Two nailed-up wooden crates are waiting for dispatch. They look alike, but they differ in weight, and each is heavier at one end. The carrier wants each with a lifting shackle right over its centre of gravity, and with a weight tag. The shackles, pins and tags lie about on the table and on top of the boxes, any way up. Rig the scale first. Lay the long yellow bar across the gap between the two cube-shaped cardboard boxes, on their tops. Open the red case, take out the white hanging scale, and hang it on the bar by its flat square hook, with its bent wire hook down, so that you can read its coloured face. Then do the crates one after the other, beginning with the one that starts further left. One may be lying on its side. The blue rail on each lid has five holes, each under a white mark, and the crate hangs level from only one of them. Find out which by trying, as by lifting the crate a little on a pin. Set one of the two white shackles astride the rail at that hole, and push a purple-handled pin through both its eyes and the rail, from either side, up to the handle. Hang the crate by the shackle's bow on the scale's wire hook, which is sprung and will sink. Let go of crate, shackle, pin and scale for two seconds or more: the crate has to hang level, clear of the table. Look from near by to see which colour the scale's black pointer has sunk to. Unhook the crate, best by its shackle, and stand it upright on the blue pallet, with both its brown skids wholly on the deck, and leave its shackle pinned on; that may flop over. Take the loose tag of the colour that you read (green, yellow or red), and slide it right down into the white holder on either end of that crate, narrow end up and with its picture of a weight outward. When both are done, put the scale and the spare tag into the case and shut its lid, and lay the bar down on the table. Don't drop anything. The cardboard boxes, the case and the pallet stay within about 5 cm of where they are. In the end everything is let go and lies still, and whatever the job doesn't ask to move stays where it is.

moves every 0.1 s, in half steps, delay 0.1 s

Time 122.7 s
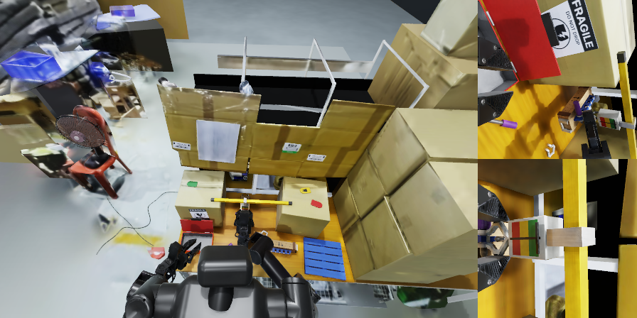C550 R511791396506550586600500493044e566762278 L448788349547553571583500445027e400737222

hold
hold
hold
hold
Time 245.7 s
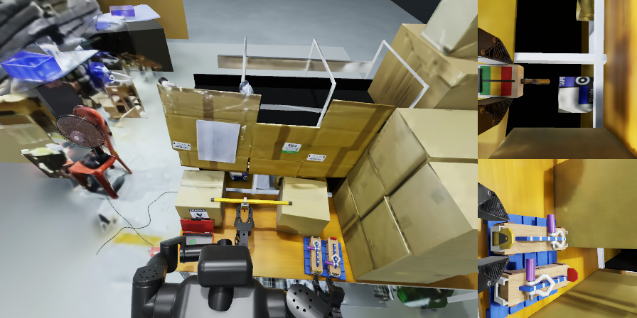C550 R605800310515557581598500481046e599692216 L511775397505512599400500505042e424751320

L499488504
L499492504
L499494504
L500494502
L500494502
L500494502
L500494502
L500494502
L500494502
L500496502
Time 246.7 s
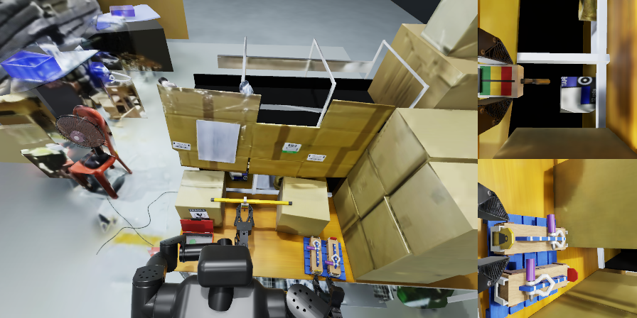C550 R605800310515557581598500481046e599692216 L511773397505512599400500505042e423751320

hold
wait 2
L498500488
L497500474
L500502465
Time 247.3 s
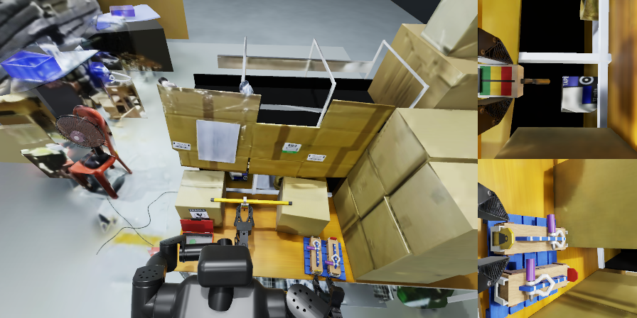C550 R605800310515557581598500481046e599692216 L510773396505511599400500505042e423751320

L501502469
L500502476
L499502484
L499502486e497512484
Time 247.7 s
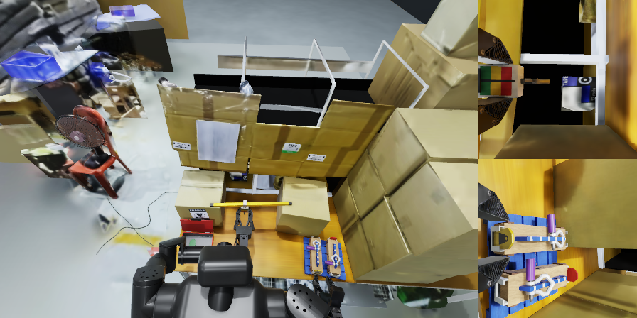C550 R605800310515557581598500481046e599692216 L510773391505511599400500505042e422752319

L499502486e497514482
L501504484
L501502486
L499502486
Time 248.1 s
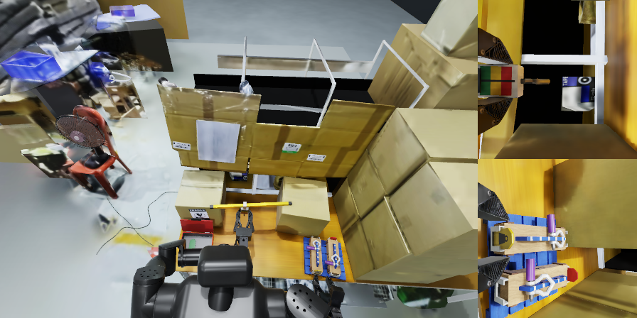C550 R605800310515557581598500481046e599692216 L510773389505511599400500505042e422753317

L499502486
L501502492
L501502496e498508488
Le498508490
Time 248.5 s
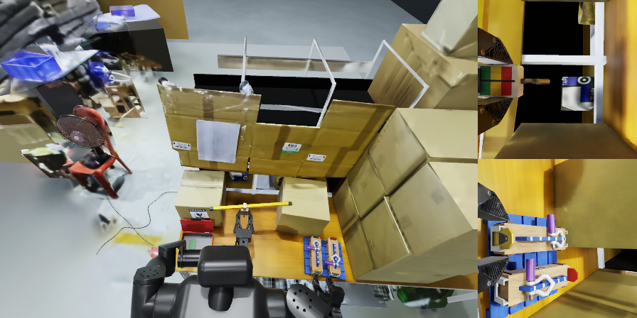C550 R605800310515557581598500481046e599692216 L510773387505511599400500505042e421753316

L501502496
L502502498
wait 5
L502498498
L502494498
L500494500
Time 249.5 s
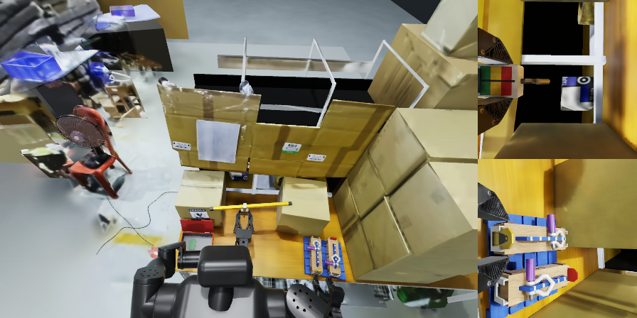C550 R605800310515557581598500481046e599692216 L510773387505511599400500505042e421754315

L498496500
L497496509
L499496516
L500496522
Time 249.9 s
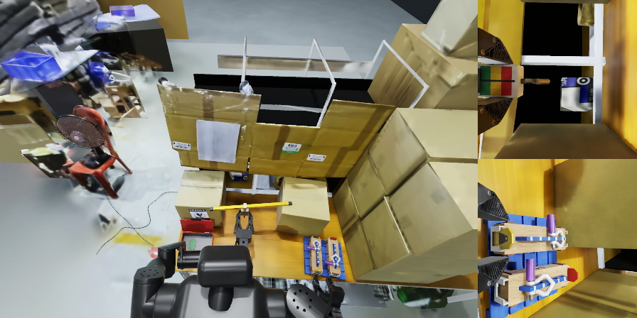C550 R605800310515557581598500481046e599692216 L510773387506512599400500506042e421754315

L500496522
L500496520e502502498
L500496522e502502498
L499498518
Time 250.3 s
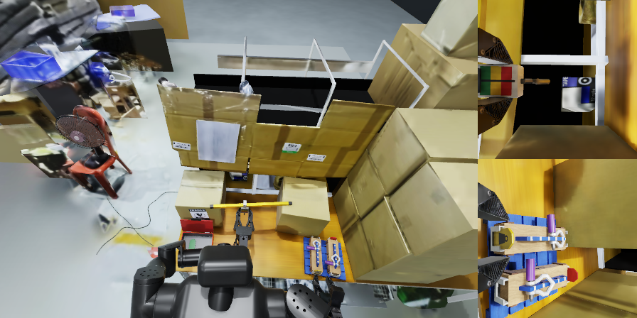C550 R605800310515557581598500481046e599692216 L510772391506511599400500506042e422754316

L501498516
L500498512
L499500508
L501504506
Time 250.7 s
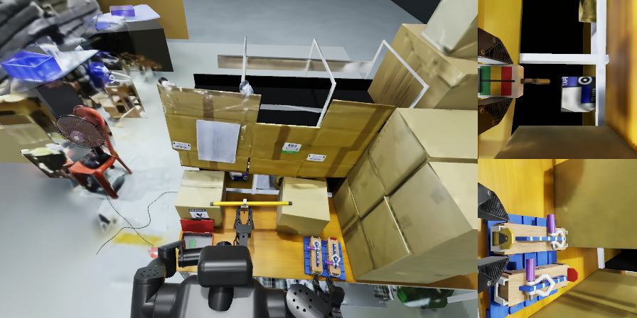C550 R605800310515557581598500481046e599692216 L510773393505512599400500505042e422754316

L501508504
L500512502
L500510500
L500506500
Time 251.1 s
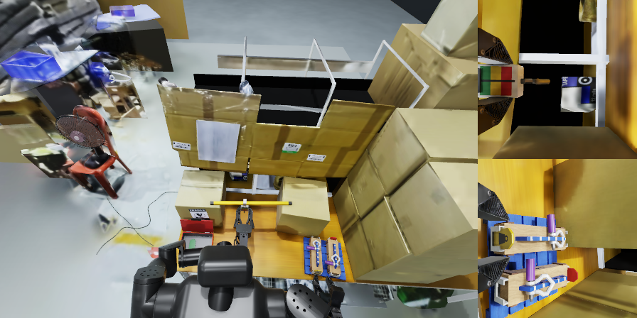C550 R605800310515557581598500481046e599692216 L510774394505511599400500505042e423754315

hold
hold
L500502488
L498502476
L497502470
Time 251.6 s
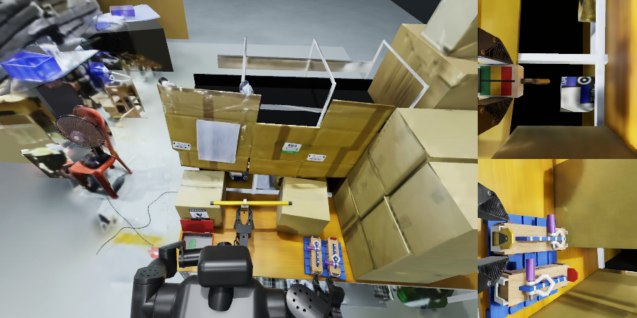C550 R605800310515557581598500481046e599692216 L510774394505511599400500505042e423754315

L495502474
L496502480
L498502488
L498502490
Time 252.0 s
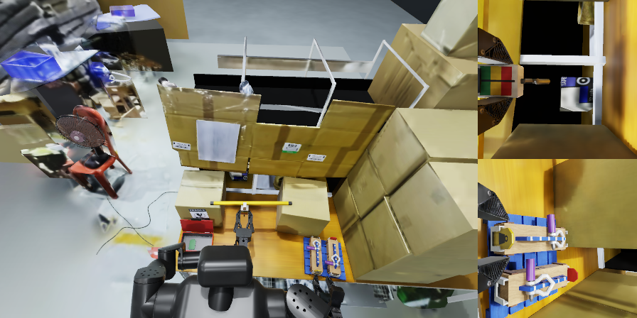C550 R605800310515557581598500481046e599692216 L510774389506511599400501505042e422755314

L498500490
L498500488
L496502487
L496502487
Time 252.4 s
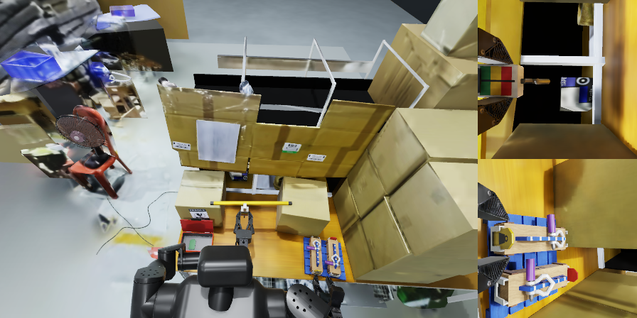C550 R605800310515557581598500481046e599692216 L510774387505511599400501505042e422755313

L496502491e497508484
L497500496e498508486
L498504498
hold
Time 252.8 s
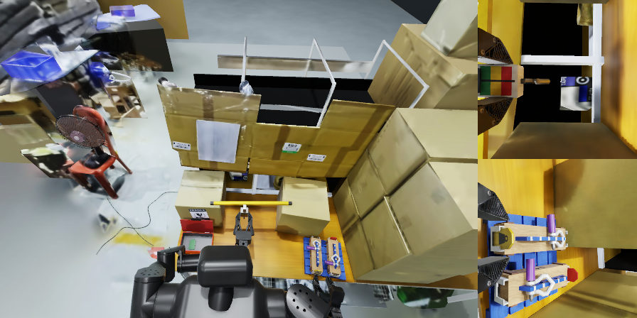C550 R605800310515557581598500481046e599692216 L510774385505511599400500505042e421756311

hold
hold
L475518476486514515490
L451536452473528529490
L430536450470532536490
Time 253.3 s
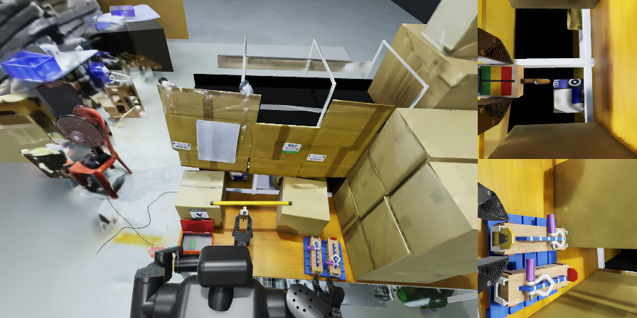C550 R605800310515557581598500481046e599692216 L508778381511520597401494513042e416755312

L427530458472532536490
L426528465474532535490
L424528471474530535490
L421526478474530535490
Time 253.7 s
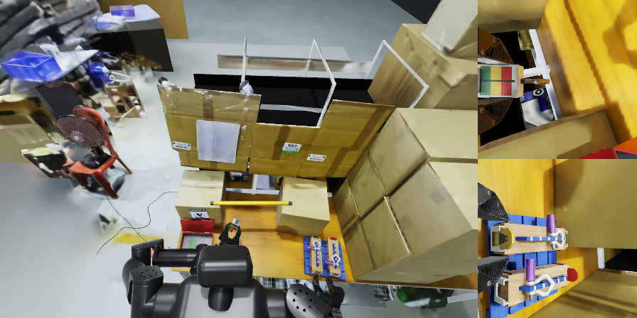C550 R605800310515557581598500481046e599692216 L495787371525546585411476539042e395744315

L422522484474530535490
L419522490474530535490
L420520496474530535490
L419518500474530537490
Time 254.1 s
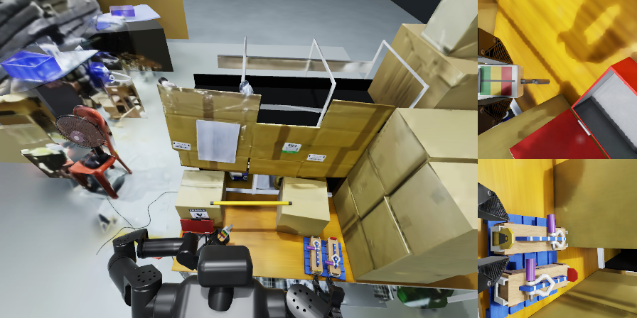C550 R605800310515557581598500481046e599692216 L480796364529571565431468565042e384730318

L419518504476530537490
L422516508476528535490e501456530
L422518506472528538490
L428516509472528536490
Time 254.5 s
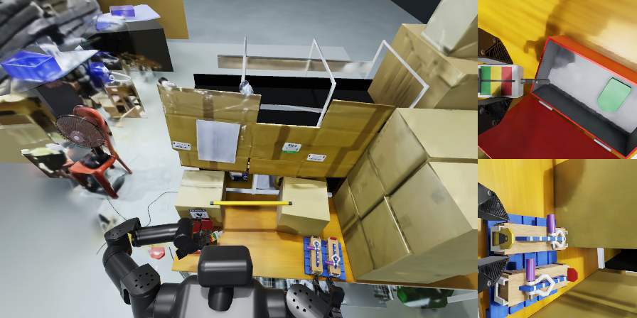C550 R605800310515557581598500481046e599692216 L464802361520589541457470585042e382720324

L432516508472530536490
L430516507472530536490
L432514504472530538490e545430555
L438510507474528535490e551416556
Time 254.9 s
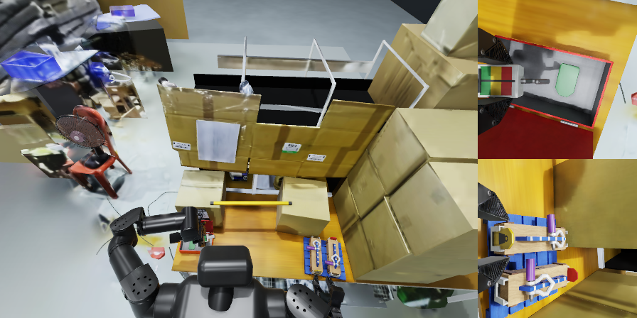C550 R605800310515557581598500481046e599692216 L452806360505598519480482596042e387714331

L442504515477528533490
L454506514484522525490
L465514508489516520490
L483528505494508511490e538478520
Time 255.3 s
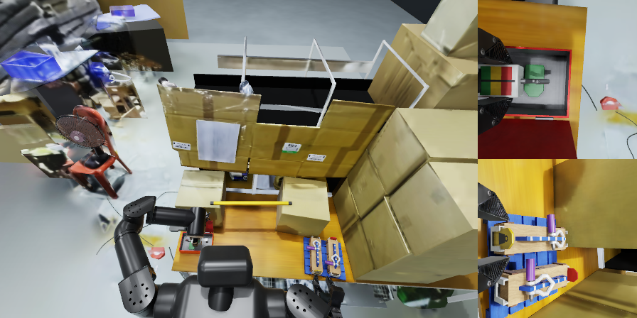C550 R605800310515557581598500481046e599692216 L440810359484599501502499600042e397700341

L494540503e529494513
L495544507
L496546503
L497540496
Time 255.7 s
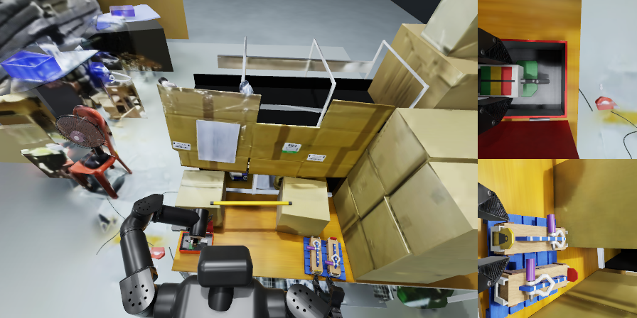C550 R605800310515557581598500481046e599692216 L439818360481598500504500600042e403700343

L497530496
L498516498
L500506498e505494503
L500502500500500500514e505492503
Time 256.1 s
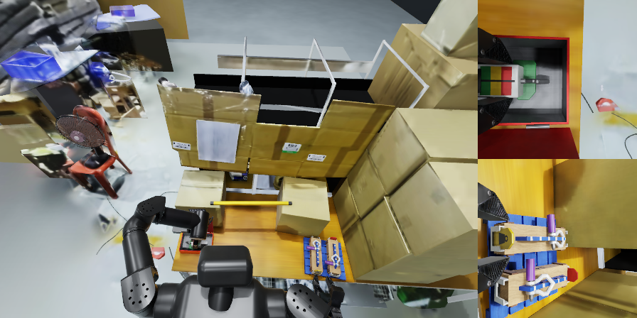C550 R605800310515557581598500481046e599692216 L438822360481598500504501600042e404703343

L500500500500500500509
L498500500500500500508
hold
hold
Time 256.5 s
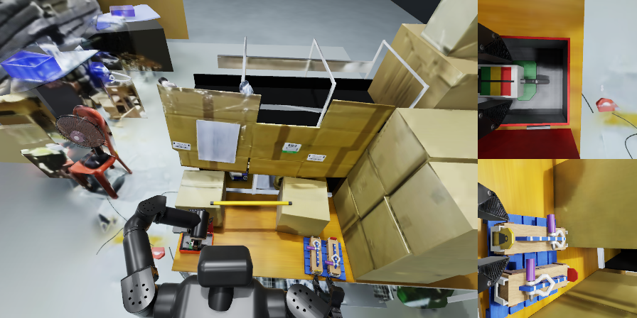C550 R605800310515557581598500481046e599692216 L438823359481598500504501600049e405702344

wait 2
L500484502
L502468500
L502444502
L503430504
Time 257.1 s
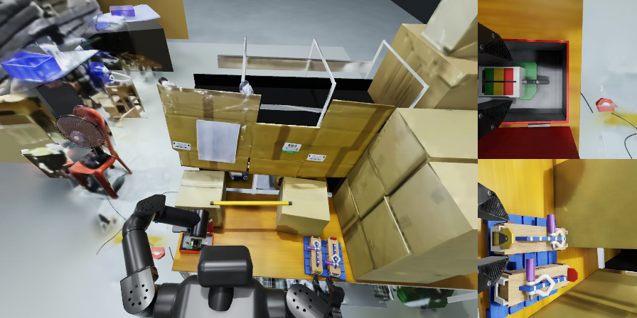C550 R605800310515557581598500481046e599692216 L439819359481598499505502600050e404699344

L503416508
L501410508e493422497
L501442508e500442498
L499476516
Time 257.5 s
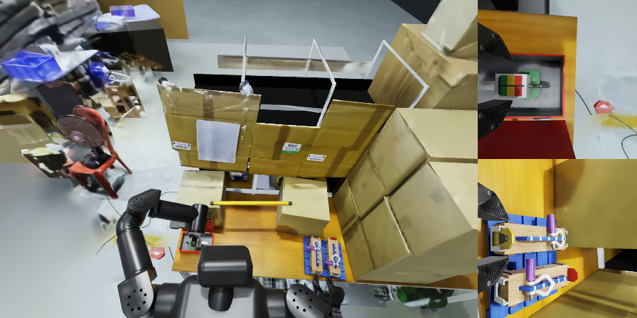C550 R605800310515557581598500481046e599692216 L439804358481598499504502600050e402690343

L499498504
hold
hold
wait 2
L497456517521504490472
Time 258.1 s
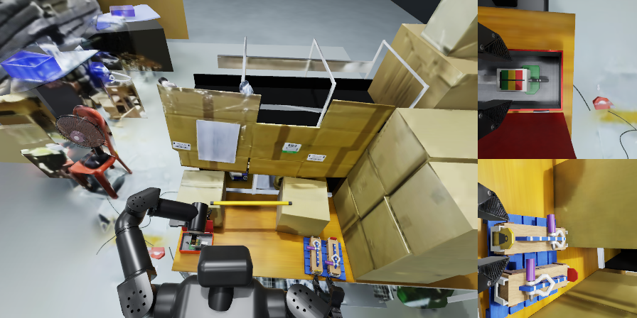C550 R605800310515557581598500481046e599692216 L439802360481598500504501600050e401686342

L492412532539510481472
L484402556543506478479
L483414574541502478493e417452434
L487444574535498479500e440470448
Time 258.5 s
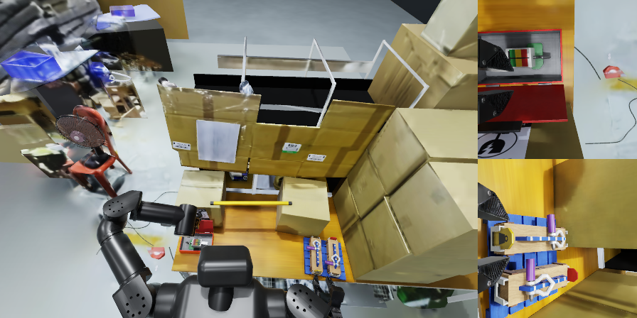C550 R605800310515557581598500481046e599692216 L438789368494597524508477597024e388681335

L486462568528496485500
L488484537513496494500
L494494511
hold
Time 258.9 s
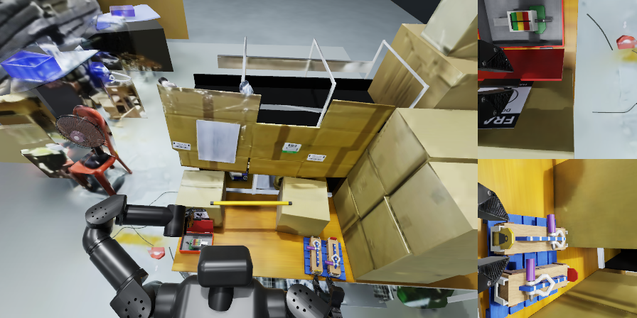C550 R605800310515557581598500481046e599692216 L437782378501592539505461592023e380678328

hold
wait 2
L498516511
L499532516
L500544512
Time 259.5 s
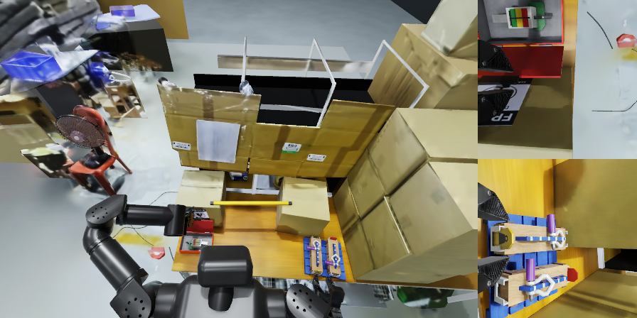C550 R605800310515557581598500481046e599692216 L436783380501592540504460592023e381678328

L501546508
L499526474510502498500
L497506440522502498500
L498504442512502500500
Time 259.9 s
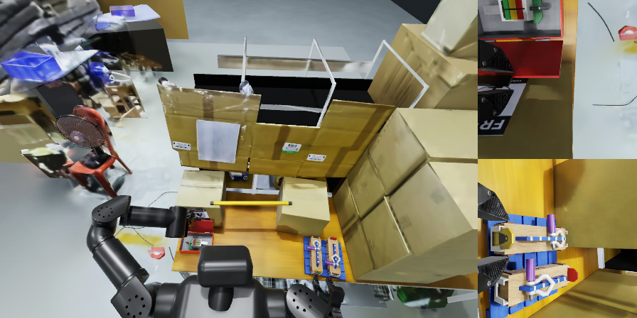C550 R605800310515557581598500481046e599692216 L436788380502589546504454589023e381683329

L501512441512504498500
L501510437522508498500
L499516437510506498500
L497524438510506498500
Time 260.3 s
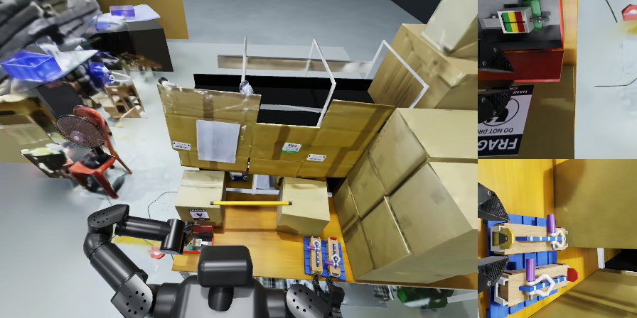C550 R605800310515557581598500481046e599692216 L436788370504582557506442581023e376690325

L497524438522508498500
L497530438508506501500e497528496
L497540438508506499500e502532498
L501534449524508496500
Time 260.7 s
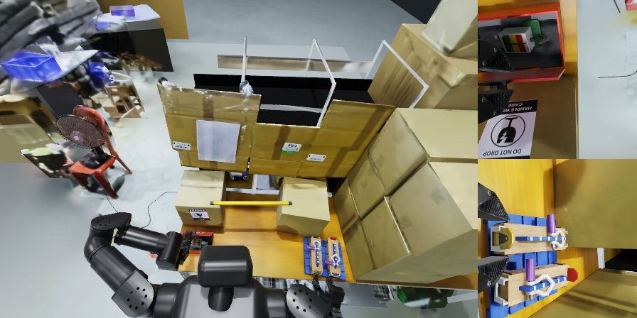C550 R605800310515557581598500481046e599692216 L436792361508574567509432573023e374697323

L496538444508504499500
L496550442506504499500
L502548455522506496500
L495552448508504499500
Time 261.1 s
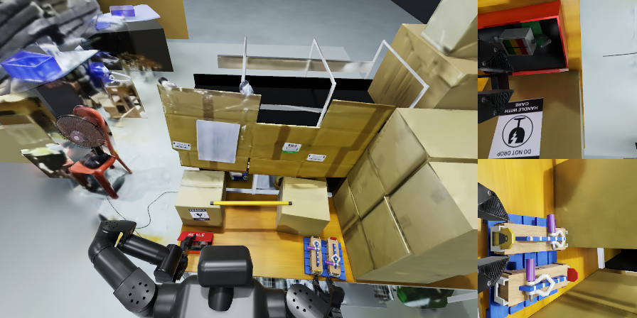C550 R605800310515557581598500481046e599692216 L436796355512562578510421561023e374706322

L495558452508504499500
L500560467520504496500
L497556462508502499500
L498552468506500499500
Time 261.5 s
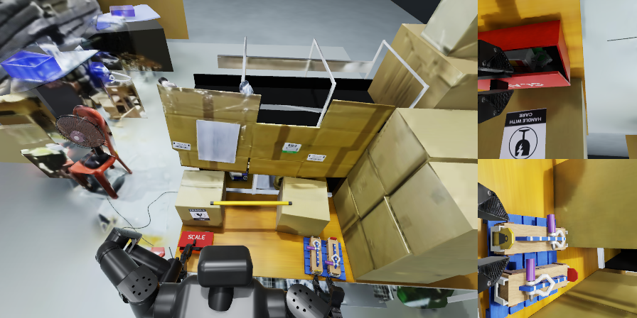C550 R605800310515557581598500481046e599692216 L435806348515553584510415552023e377718320

L501548484516500497500
L501556482514500498500
L501550482512500498500
L502528487506500499500e504532475
